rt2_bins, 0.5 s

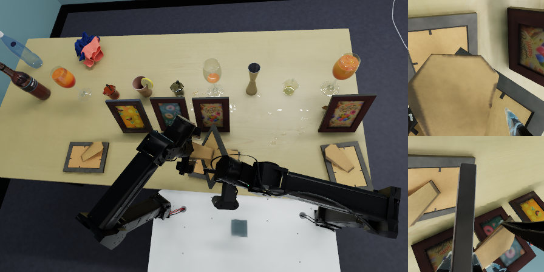R 128 71 195, 25 54 -80, 1 83 56, 13. L 204 152 175, 23 -23 -95, 94 -19 27, 78. Camera -14 11 943, 33 14 -93, 5 -99 -13

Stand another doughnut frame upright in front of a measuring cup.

0 128 128 127 128 128 127 255 123 133 146 128 127 127 28
